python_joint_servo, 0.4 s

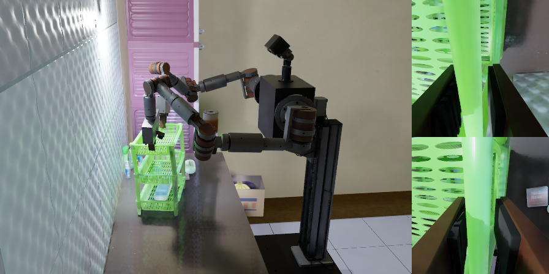R joints -14 83 62 -64 50 116 58, 538 -92 344, 7 26 -96, -18 -95 -27, 17. L joints -4 76 -28 -55 -86 103 136, 586 197 345, 0 -25 -97, 19 95 -25, 16. Camera 528 1773 958, -10 -93 -34, -99 11 0
right.servo_j([-0.246, 1.446, 1.079, -1.120, 0.881, 2.017, 1.011])
right.gripper.move(0.017)
left.servo_j([-0.073, 1.331, -0.493, -0.952, -1.501, 1.795, 2.378])
left.gripper.move(0.016)

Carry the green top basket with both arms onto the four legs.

right.servo_j([-0.251, 1.447, 1.077, -1.133, 0.887, 2.026, 1.015])
right.gripper.move(0.000)
left.servo_j([-0.064, 1.319, -0.500, -0.985, -1.502, 1.797, 2.368])
left.gripper.move(0.001)
